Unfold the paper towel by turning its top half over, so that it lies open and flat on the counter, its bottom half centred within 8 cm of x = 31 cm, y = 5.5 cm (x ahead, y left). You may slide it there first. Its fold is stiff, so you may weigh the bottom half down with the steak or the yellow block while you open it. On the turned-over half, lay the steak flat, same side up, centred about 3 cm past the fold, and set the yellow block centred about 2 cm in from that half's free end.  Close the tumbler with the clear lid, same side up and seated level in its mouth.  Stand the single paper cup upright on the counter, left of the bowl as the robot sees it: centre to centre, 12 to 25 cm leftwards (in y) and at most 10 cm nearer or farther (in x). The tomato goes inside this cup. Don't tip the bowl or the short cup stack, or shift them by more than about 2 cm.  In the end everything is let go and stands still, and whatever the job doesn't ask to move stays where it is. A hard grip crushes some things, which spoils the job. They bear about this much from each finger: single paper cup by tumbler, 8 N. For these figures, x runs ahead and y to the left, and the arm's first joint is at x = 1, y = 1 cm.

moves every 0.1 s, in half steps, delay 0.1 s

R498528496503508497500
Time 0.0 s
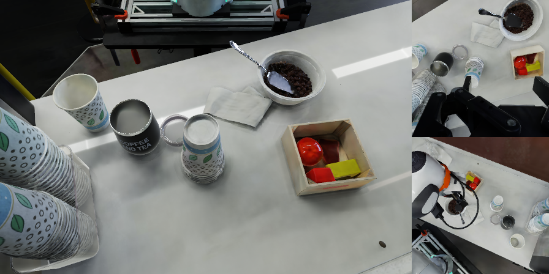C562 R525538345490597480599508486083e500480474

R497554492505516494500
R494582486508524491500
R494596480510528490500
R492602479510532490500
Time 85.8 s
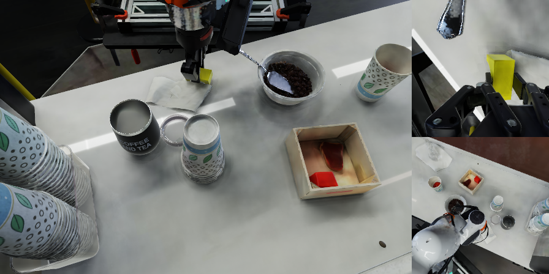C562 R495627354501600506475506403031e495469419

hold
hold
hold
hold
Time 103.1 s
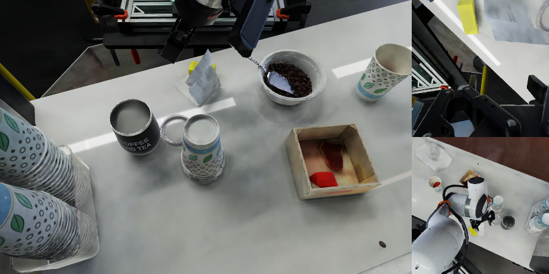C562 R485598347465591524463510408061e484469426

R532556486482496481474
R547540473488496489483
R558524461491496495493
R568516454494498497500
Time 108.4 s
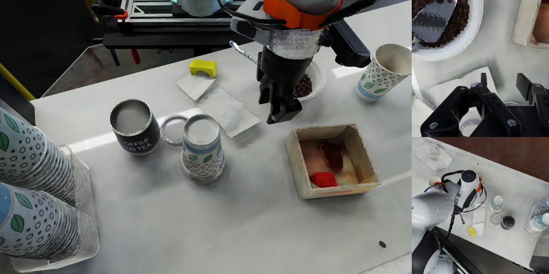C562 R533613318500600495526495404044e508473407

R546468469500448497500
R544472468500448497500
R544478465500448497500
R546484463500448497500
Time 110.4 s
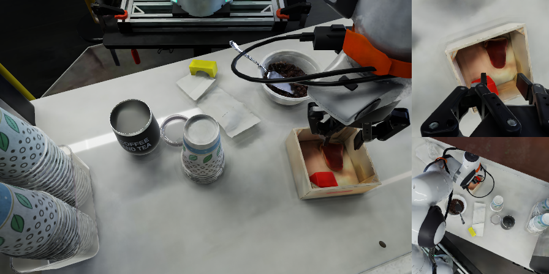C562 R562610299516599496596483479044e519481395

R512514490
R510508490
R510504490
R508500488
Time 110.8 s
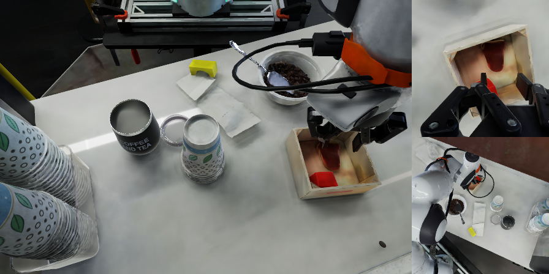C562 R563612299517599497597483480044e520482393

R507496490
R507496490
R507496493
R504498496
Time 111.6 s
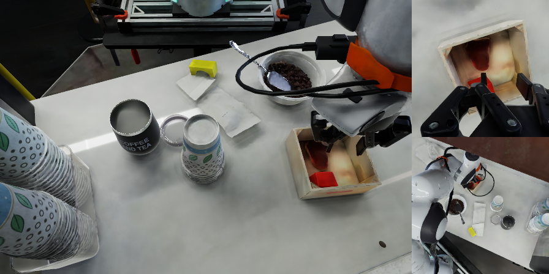C562 R564612297517599496597483481044e521483392

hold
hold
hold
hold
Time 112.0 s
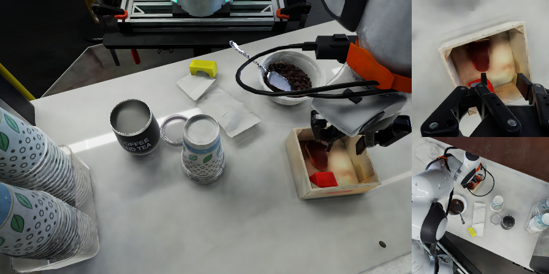C562 R564612298517599497597483480044e521483392

R497506500499492510500
R496512502501486520500
R496520502501478528500
R497526500500478533500
R498528496500476535500
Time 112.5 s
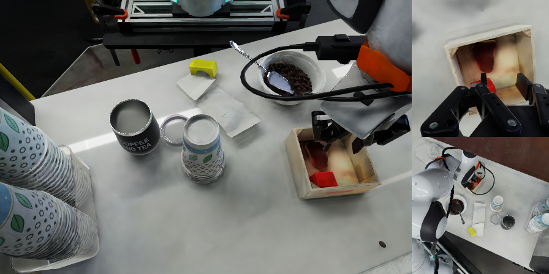C562 R563614298509600499599491488044e522484392

R497530494500476535500
R496534493500478533500
R493540490498480531500
R493542490498488523500
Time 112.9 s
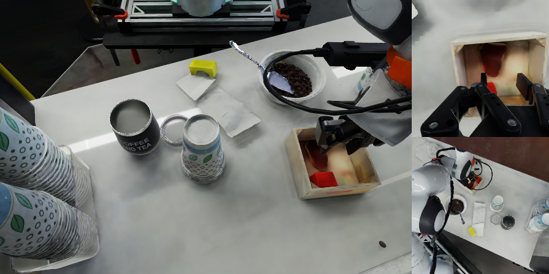C562 R563618299493600500600507501044e527487390

R493540490498494514500
R493532490497498509500
R494520489496498507500
R497514489496498504500
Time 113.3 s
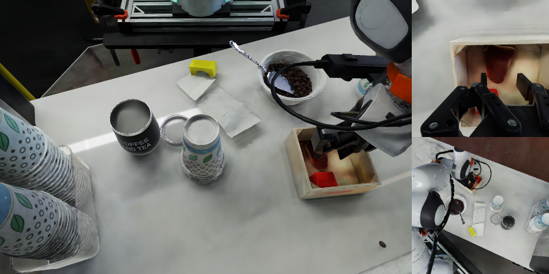C562 R561624299487599501599513505044e531490388

R498514490494498503500
R500516492494500503500
R498520490494500503500
R498520490494500503500
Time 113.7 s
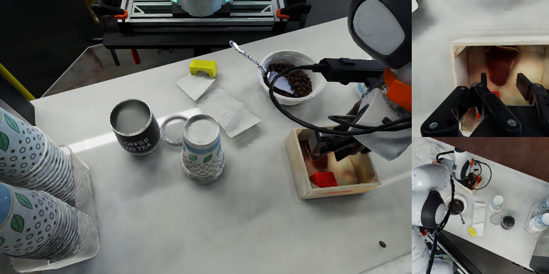C562 R561626299486599502599514506044e532492387

R500514489493500502500
R502508489493500502500
R502504489493500502500
R502502489494500500500
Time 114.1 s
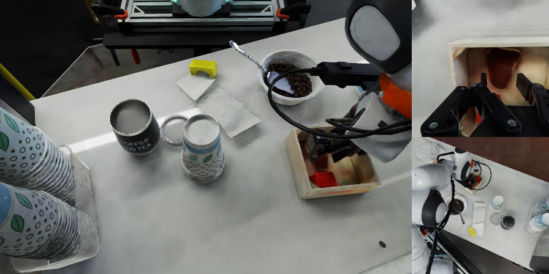C562 R560628299485599502599515506044e532492386

R502502489494500500500
R501502493
R500502494
hold
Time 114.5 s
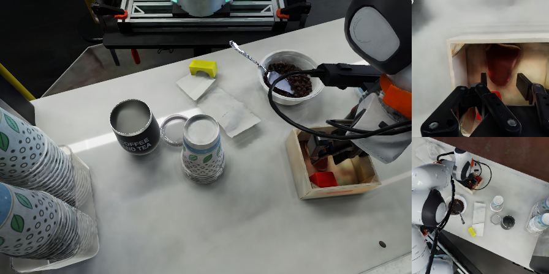C562 R561628298486599500599514505044e532493386

hold
hold
hold
hold
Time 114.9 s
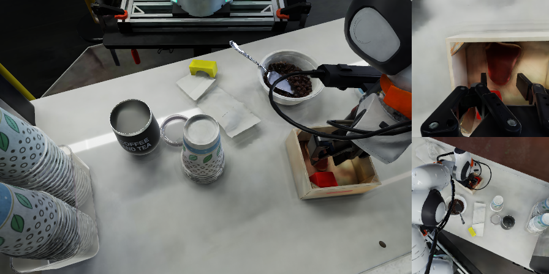C562 R561628298485599499599515505044e533493386

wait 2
R499504501
R499510501
R499516501500500497500
R499518501
R497520503
R496520504
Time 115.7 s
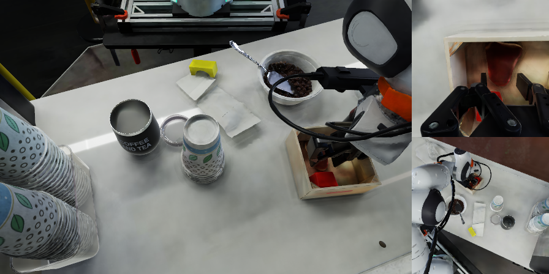C562 R561630297485599499599515505044e533494386

R499514504
R499510504
R499504504
R499502504
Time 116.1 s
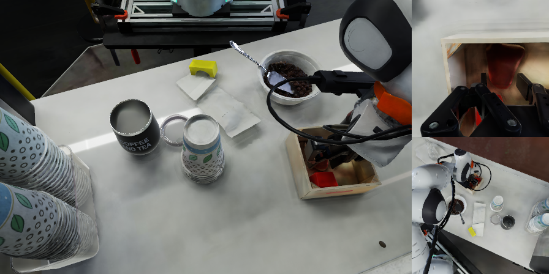C562 R560631297485599498599515506044e534495385

R499502504
R499502504
R500502506
R502502507
R502502507
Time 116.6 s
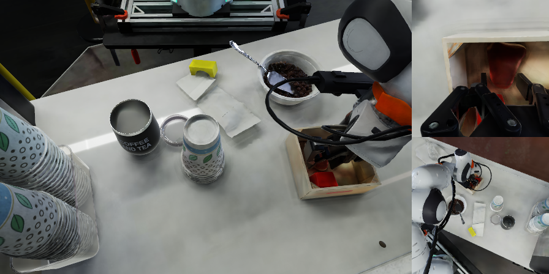C562 R560632297485599499599515505044e534495385

R502502507
R502502507501498496495
R502502507501498496495
R502502507
R499502507
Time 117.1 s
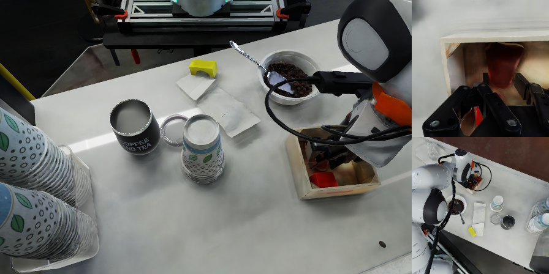C562 R561632297487599498599513505039e533494385

R499502507
R499502507
R499502507
R499502507
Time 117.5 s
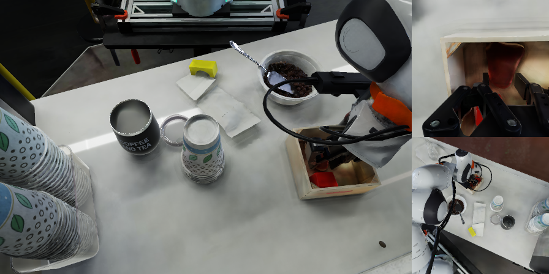C562 R561632297487599498599513505039e533494384

R499502507
R499502507
R497502506501500501478
R497502506501500501478
R497502506501500501480
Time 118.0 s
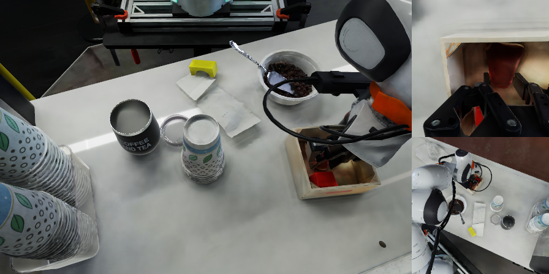C562 R561632297487599498599513506036e533494385

R499502504501500501481
R499502504501500501481
R499502504
R499502504
R499502504
R499502504
R501480501
R504460498
R510436495
R514410491
R517394485
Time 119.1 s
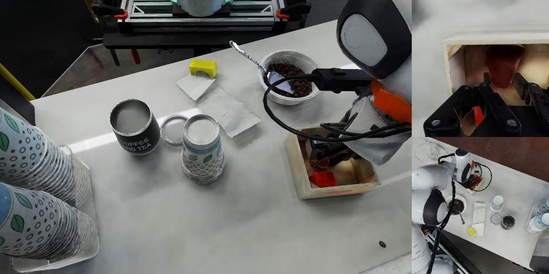C562 R561629298488599499599512506036e532493386

R516386483
R502388489497494503490
R489396498499488504490
R462424517497478506490
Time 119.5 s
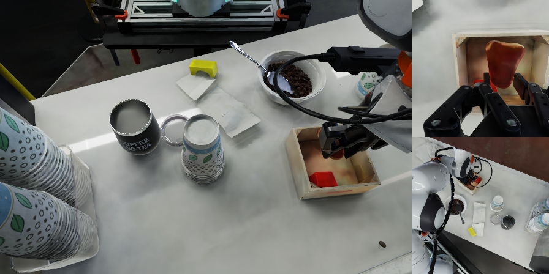C562 R563616298489599500599511507036e528488390

R436450533497470506490
R422470542497470506490
R416478545497468503490
R416480545496466502490
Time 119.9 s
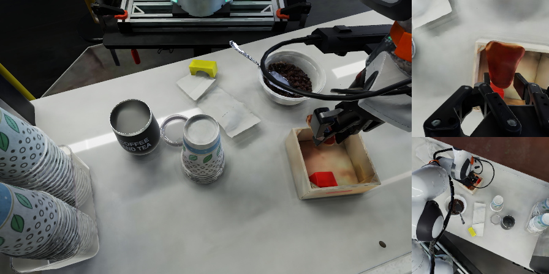C562 R555612303487599499597513520036e523482395

R421480543494466500490
R421480543492464500490
R419480545492464500490
R422478542493466499490
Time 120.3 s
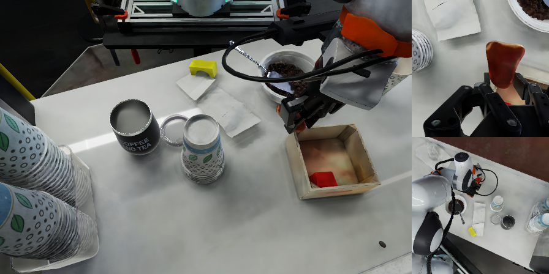C562 R544613311487599497592513537036e516477400

R421478543493466499490
R419478542493464499490
R423478538493466499490
R422478539493466499490
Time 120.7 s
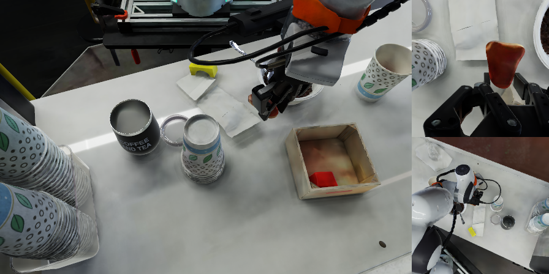C562 R530614320488599495583513554036e507473407

R423478538493464499490
R426478535493466499490
R429480532493468499490
R436482525493472499490
